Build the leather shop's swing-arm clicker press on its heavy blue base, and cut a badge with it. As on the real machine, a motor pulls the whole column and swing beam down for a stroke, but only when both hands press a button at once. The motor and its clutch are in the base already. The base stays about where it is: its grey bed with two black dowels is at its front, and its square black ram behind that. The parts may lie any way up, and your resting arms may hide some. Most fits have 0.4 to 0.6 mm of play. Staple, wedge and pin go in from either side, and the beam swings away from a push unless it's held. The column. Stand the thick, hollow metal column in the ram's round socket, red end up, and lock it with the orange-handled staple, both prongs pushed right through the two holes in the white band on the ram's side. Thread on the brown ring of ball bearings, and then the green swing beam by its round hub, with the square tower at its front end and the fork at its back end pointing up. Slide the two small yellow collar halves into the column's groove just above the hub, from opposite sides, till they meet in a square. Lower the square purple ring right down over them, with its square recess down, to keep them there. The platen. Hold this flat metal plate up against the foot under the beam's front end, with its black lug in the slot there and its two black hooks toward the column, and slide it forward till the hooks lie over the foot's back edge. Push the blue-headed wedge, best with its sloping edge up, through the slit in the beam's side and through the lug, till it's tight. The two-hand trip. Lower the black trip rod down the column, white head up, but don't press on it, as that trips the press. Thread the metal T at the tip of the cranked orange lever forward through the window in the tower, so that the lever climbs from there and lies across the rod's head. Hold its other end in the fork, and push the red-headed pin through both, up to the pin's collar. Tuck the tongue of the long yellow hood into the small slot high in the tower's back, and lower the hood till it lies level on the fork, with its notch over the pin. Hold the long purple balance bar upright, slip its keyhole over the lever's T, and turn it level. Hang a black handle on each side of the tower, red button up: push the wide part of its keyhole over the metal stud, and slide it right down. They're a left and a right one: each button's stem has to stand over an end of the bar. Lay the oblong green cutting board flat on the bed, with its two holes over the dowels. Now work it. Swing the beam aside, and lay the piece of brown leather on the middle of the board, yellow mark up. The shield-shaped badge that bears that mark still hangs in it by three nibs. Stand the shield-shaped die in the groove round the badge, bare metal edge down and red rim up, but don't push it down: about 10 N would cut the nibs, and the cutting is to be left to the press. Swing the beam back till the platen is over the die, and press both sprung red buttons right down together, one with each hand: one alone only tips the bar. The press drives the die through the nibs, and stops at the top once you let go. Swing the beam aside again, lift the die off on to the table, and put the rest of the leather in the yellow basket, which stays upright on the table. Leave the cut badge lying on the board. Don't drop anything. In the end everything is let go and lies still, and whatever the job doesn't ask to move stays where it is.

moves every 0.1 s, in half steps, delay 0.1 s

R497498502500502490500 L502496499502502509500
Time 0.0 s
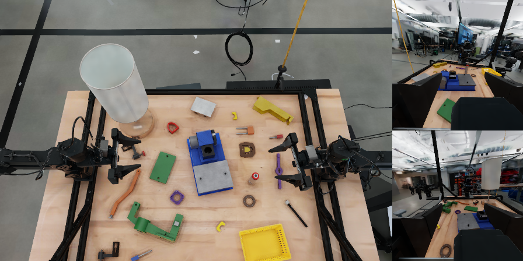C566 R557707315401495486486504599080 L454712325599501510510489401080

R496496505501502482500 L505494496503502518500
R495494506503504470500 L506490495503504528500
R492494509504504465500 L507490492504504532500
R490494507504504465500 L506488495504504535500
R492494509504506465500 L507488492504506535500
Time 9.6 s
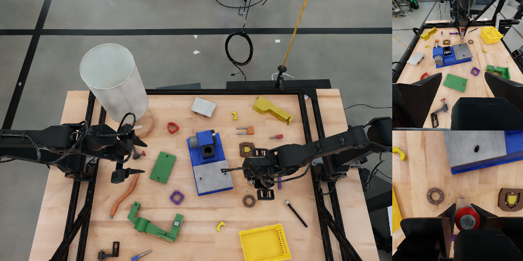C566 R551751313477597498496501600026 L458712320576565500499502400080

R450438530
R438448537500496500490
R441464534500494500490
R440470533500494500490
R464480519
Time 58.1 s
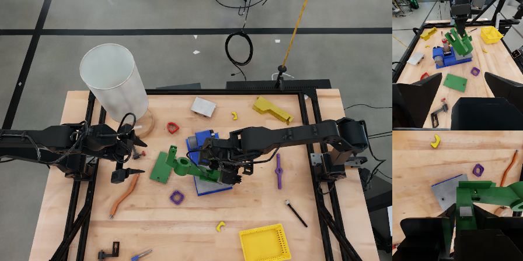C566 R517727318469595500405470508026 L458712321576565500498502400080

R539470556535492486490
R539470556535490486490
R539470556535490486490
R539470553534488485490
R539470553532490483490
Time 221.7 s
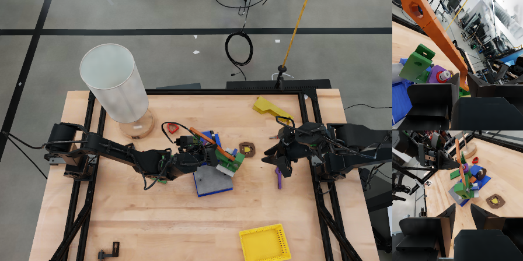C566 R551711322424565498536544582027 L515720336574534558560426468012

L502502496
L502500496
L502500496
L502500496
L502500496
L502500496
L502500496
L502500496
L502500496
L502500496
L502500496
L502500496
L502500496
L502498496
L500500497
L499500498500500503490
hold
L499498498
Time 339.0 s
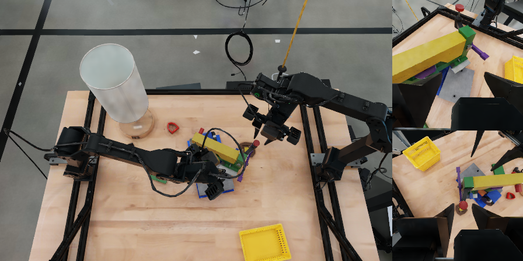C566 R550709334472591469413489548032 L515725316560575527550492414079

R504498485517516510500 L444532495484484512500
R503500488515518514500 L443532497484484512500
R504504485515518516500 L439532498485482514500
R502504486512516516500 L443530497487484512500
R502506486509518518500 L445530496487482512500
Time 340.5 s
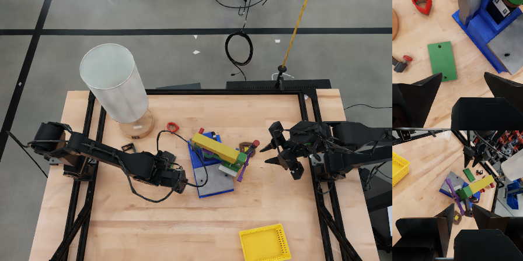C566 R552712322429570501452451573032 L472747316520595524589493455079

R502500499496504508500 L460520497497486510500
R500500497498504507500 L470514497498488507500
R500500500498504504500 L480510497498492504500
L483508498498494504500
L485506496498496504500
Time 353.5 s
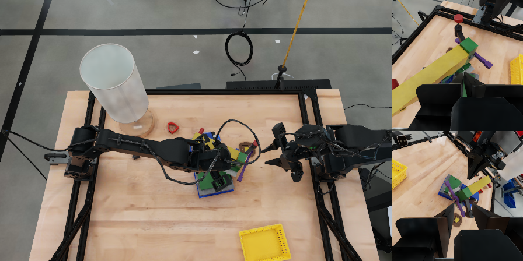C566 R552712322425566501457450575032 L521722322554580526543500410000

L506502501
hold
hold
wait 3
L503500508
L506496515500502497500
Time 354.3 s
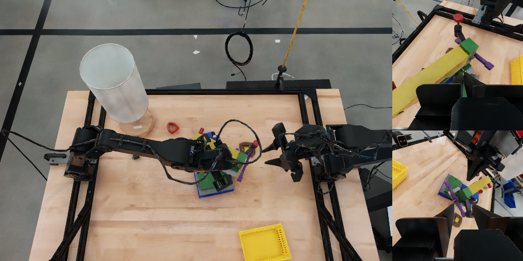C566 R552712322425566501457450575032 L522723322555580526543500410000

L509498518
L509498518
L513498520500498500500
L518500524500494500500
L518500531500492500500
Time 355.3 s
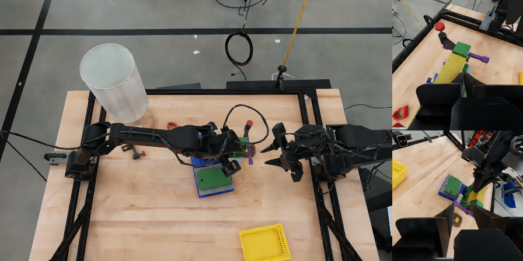C566 R552712322425566501457450575032 L528722334554579528547500412000

L499494498
L496492488
L496490485
L491482484
L482476483
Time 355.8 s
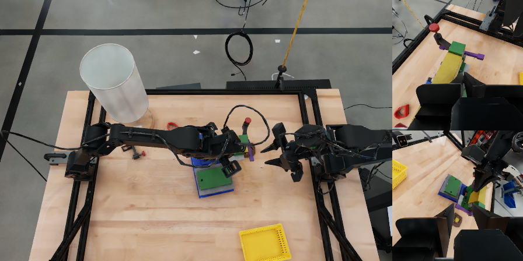C566 R552712322425566501457450575032 L527721332554579529547500412000

L487482490
L496494495
hold
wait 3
L479506488494492502527
L458514477488486504527
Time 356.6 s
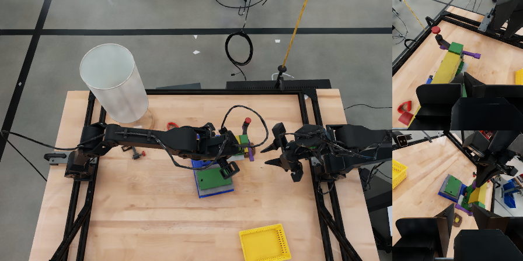C566 R552712322425566501457450575032 L525718330553579529548500412003

L442520466485482506520
L438520464484480509500
L444518469486484508500
L444518469488484507500
L439522468488482507500
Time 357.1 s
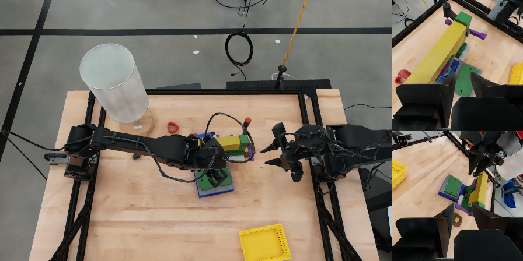C566 R552712322425566501457450575032 L512722323544585527561493421026

L434522465489480508500
L460514480494486505500
L459514488494486505500
L444522489492480506500
L435524486492478509500
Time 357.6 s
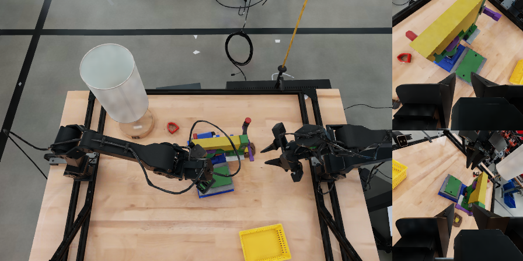C566 R552712322425566501457450575032 L499726317537589526572491431026

L434526492493476508500
L432526503495474506500
L441524504495478506500
L441524511495474506500
L438526517496474505500
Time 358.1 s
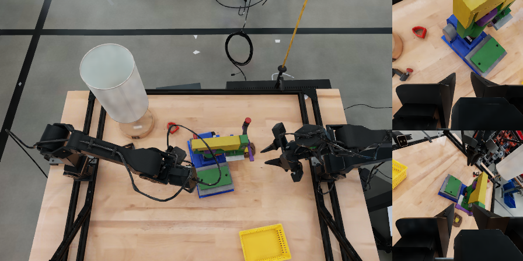C566 R552712322425566501457450575032 L482732316526592528586492449026

L445524516498476504500
L446524521498474504500
L443526527498472504500
L451524524498476504500
L452522526500476503500
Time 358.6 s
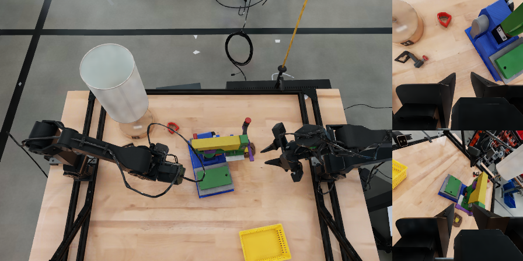C566 R552712322425566501457450575032 L468738321515594531595494470026

L446524531500472503500
L458520527500476503500
L459518525500474503500
L450524533501470504500
L461520524500478503500
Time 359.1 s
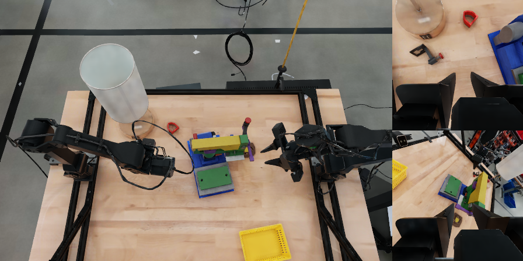C566 R552712322425566501457450575032 L456743327506594534600497491026

L461518524501476502500
L453522530501470502500
L445526536501464504500
L454520532502468503500
L466516521501476502500
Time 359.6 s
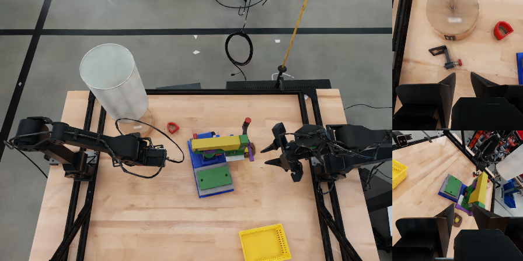C566 R552712322425566501457450575032 L445748335495594535598499518026

L472514516501480502500
L476512515501482502500
L478510514501484502500
L483506510500488500500
L488506507500492500500
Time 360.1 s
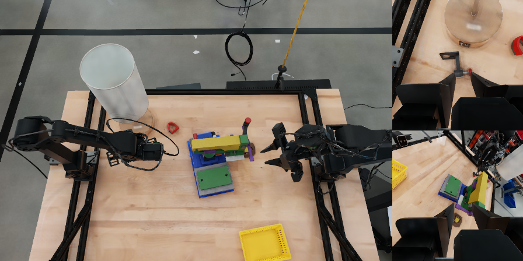C566 R552712322425566501457450575032 L438750339488593534594500534026

L490504507500492500500
L491504504500492500500
L491506504500494500500
L492504503500494500500
L491504504501494502500
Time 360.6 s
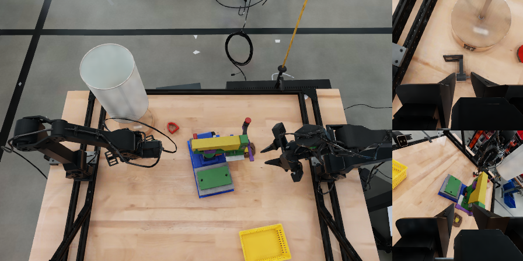C566 R552712322425566501457450575032 L436751340486593534592500540026

L491504504501494502500
L495502504
hold
hold
hold
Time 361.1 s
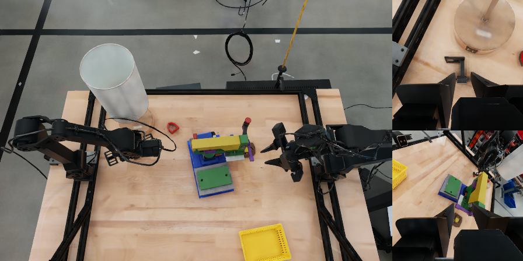C566 R552712322425566501457450575032 L435752341484593534590500543026

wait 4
L496516505
L496530511
L496526511
L496520508
L498518507
L495518506
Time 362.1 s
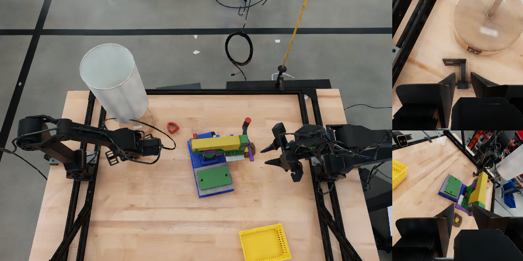C566 R552712322425566501457450575032 L434757343484593534590500543026

L499514506
L498510504
L500508503
L498508504
L498510504
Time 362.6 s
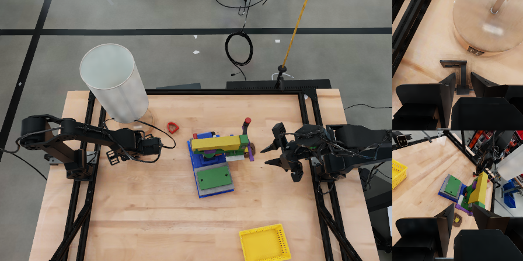C566 R552712322425566501457450575032 L434760344484593534590500543026

L498510504
L498506501
hold
hold
hold
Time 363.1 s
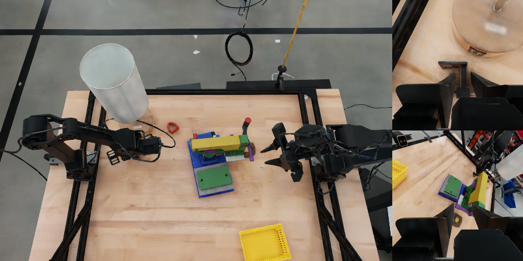C566 R552712322425566501457450575032 L433762345484593534590500543026

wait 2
L500500500500502500473
L500500500500502500473
L500500500500500500486
L500500500500500500491
L500500500500500500491
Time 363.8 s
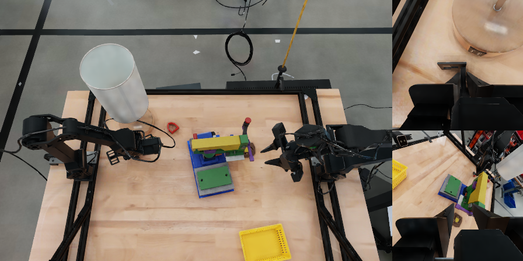C566 R552712322425566501457450575032 L433762345484593534591500542009

L500500500500500500491
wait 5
R496502511498506494468 L500486500
R491506522495512486468 L500470500
R486504531492518479481 L504464499499502498491
R483506538489520476500 L503468498502504499491
R481506542486522475500 L511474492504508495491
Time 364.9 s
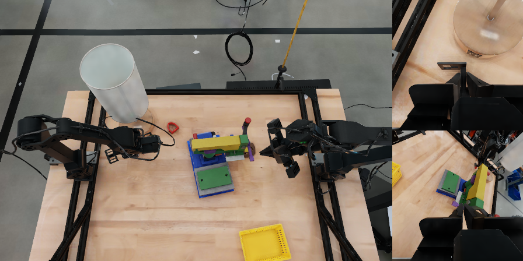C566 R550713327433574505460458581000 L433757345484593534591500542009

R481506542485522474500 L519476486504514492491
R480506540485522474500 L534476479506522488491
R482506539486520475500 L542476473509526486491
R482506539486520475500 L549474469510528480491
R481504542484520475500 L554474465510530477491
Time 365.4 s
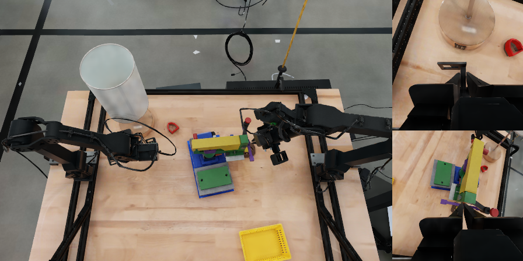C566 R545714337452588506468476592000 L441751340499592540596489526009

R482504539484520475500 L557472463509528476491
R482506539484520475500 L560472460509526476491
R488504524489512486500 L538480474505516484491
R492504519492510489500 L538480474505514484491
R488506521490512487500 L549476469507516480491
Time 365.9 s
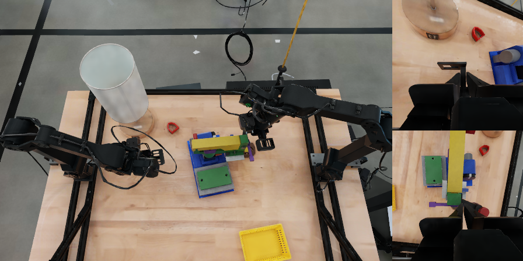C566 R541716345470595501480492598000 L453745332524586544596471505009

R490504520492510489500 L544478469506516481491
R492508513494506492500 L544478472504512479491
R492512509495504494500 L550476467505512476491
R493514508496504495500 L550474467504510479491
R494516505 L553474471503508478491
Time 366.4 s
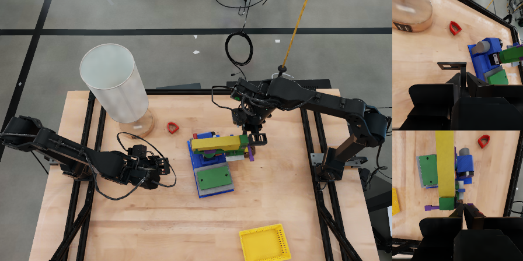C566 R538718349478597498487499599000 L465740324544578544588454492009

R494520502 L560472470504506475491
R494522499 L557474473504506475491
R497512500 L558474477504502475491
L563474481502500473491
L558476481502500473491
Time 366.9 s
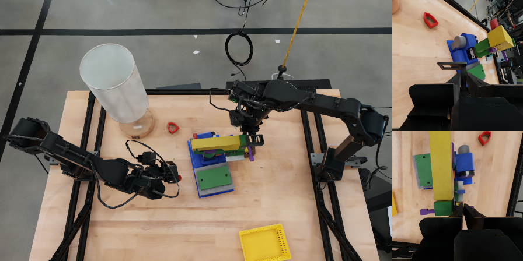C566 R537722349478597497487500599000 L480734318561565544577438486010

L561476485502498473491
L564474489502494473491
L557476493500494477491
L558480497501492474491
L566478498501490472491
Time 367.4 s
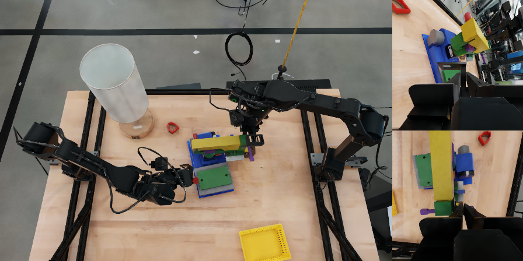C566 R537721349478597497487500599000 L495729315573550548562422487010

L556480501500490477491
L555482507500488477491
L563482511501486474491
L553484511499488478491
L552484513499486478491
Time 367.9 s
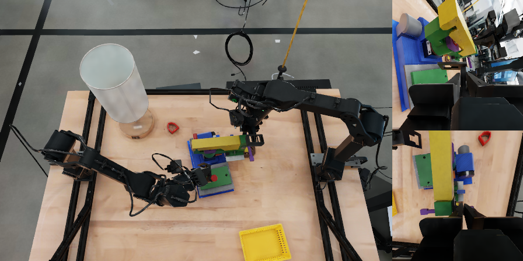C566 R537721349478597497487500599000 L510725316576533556545411492010

L562484519499484476491
L552486516500486480491
L550484517500486480491
L560486520499484478491
L552486519497486480491
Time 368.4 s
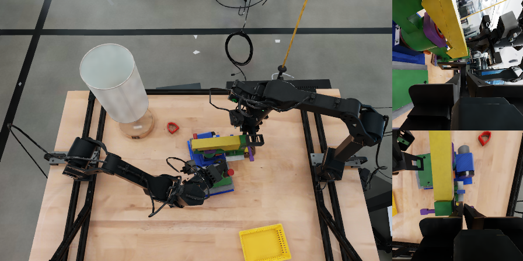C566 R537721349478597497487500599000 L524722320574520565529404496010

L552486519497484480491
L554486519499484478491
L549486516500486480491
L539490516499488486491
L535490514498490487491
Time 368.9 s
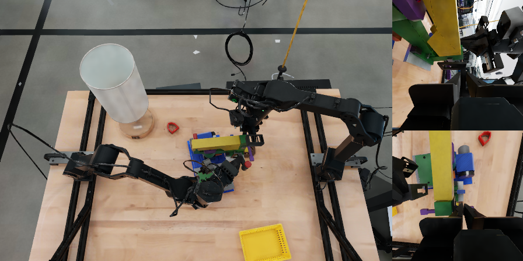C566 R537721349478597497487500599000 L537719324567508574512401500010

L530492513499492488491
L524494509498492491491
L515496506498494494491
L509500508
L504504509
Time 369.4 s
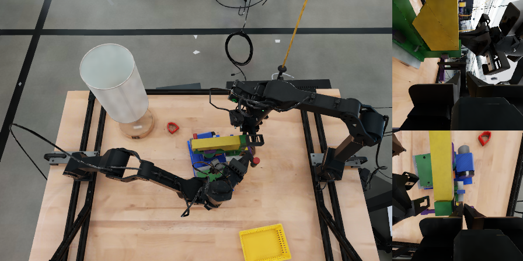C566 R537721349478597497487500599000 L543719327563504578505400501010

L503506510500500497491
L503506510
L503504508
L503504508500498500491
L502504509
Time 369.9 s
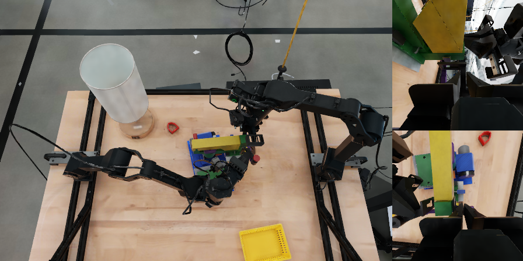C566 R537721349478597497487500599000 L544720329562503578503400501010

L502502506
hold
hold
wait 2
R502500493 L498498504
R502500489 L499500506
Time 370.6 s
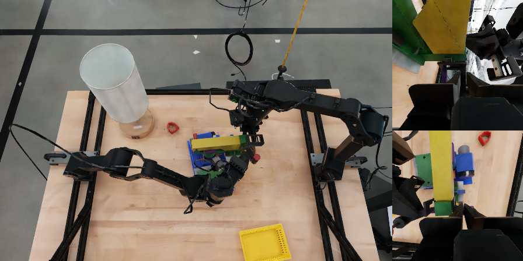C566 R537721349478597497487500599000 L544721330562503579503400501010

R502502489499500498500 L498500504
R501502492 L499498506502500499491
R501500492 L499500506
R502502493 L499500506
R502502493
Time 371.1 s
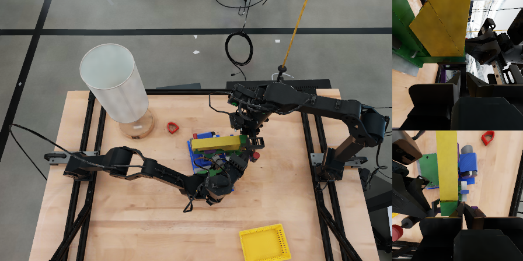C566 R537721347478598497487501599000 L544720332561502579503400501010

R501502494
hold
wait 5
L500498503
L500498503
L499500506
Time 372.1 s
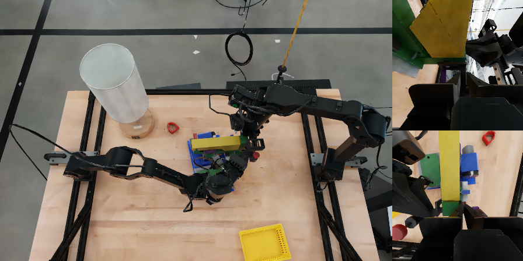C566 R538722346478598497487500599000 L544720332562502579503400501010

L499502506
hold
L497502500
L498500501
L498498501
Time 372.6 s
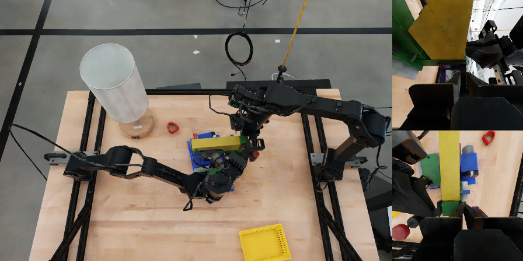C566 R538722346478598497487500599000 L543720333562502579503400501010

hold
L501498502
L503498500
L504500502
L501502502
L500502500
L498502501
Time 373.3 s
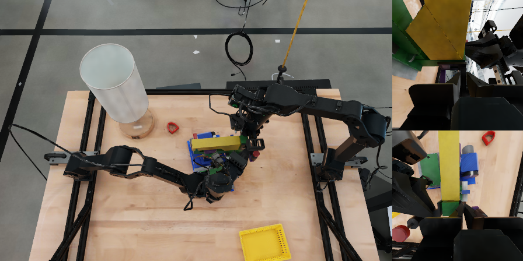C566 R538722346478598497487500599000 L544720333561502579503400501010

L497502500
L498500504
L499500508
L500500510
L499500506
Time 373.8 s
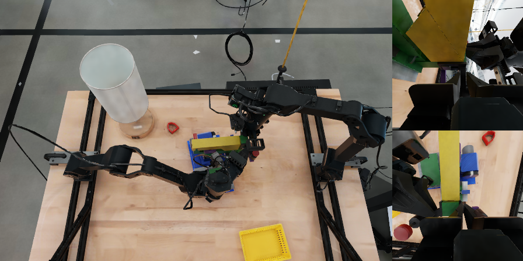C566 R538722346478598497487500599000 L543720334562502579503400501010

L498500504
hold
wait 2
L500502503
L497506502
L500504503
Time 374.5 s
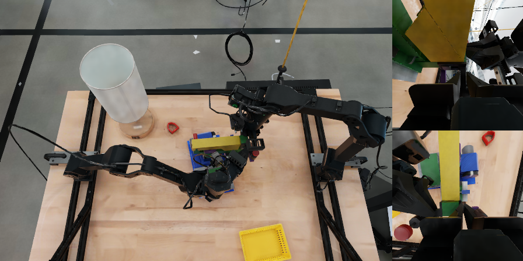C566 R538722346478598497487500599000 L543720334562502578503400501010

L501504502
hold
L500504503
L497504502
L497504500
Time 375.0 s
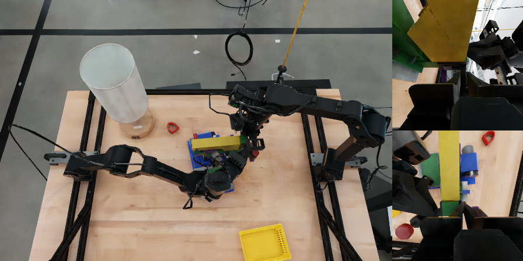C566 R538722346478598497487500599000 L543721334562502578503400501010

L497504502
L497502502
hold
L500504503
L501504502
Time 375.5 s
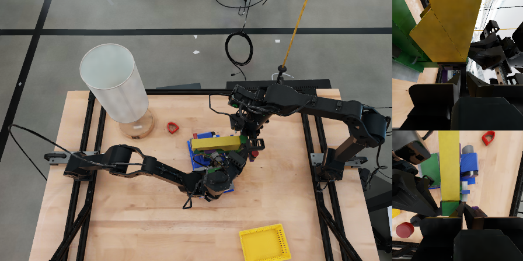C566 R538722346478598497487500599000 L543721334563502578502400501010

L501502502
L500504503
L500506503
L500508503
L500504503
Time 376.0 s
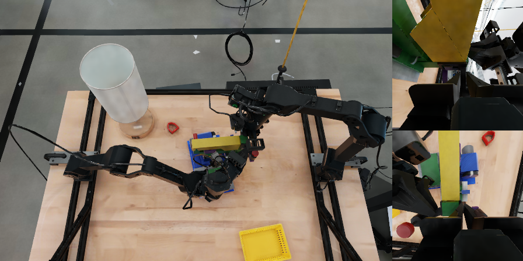C566 R538722346478598497487500599000 L543721334563502578502400501010

L500504503
L500504503
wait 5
L500504500
L500508500
L498506501
L498506501
L501510502
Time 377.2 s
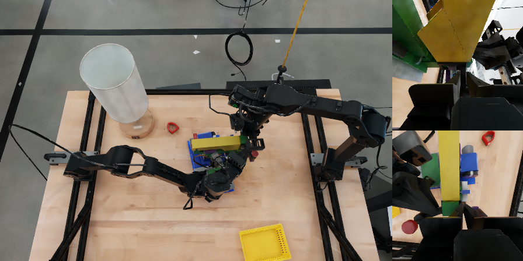C566 R538722346478598497487500599000 L543723334563502578502400501010

L501508502
L498506501
hold
hold
hold
